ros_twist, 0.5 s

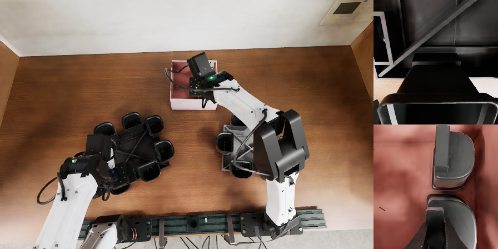R 502 -51 101, 52 0 -85, -4 -100 -2, 12. L 151 255 84, -2 0 -100, 35 -93 0, 94. Camera 66 22 794, 37 -1 -93, -4 -100 -1

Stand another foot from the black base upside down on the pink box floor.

right_twist: {linear: {x: 0.000, y: 0.001, z: 0.000}, angular: {x: 0.00, y: 0.00, z: 0.00}}
right_gripper: {position: 0.000}
left_twist: {linear: {x: 0.000, y: 0.000, z: 0.000}, angular: {x: 0.00, y: 0.00, z: -0.01}}
left_gripper: {position: 0.095}
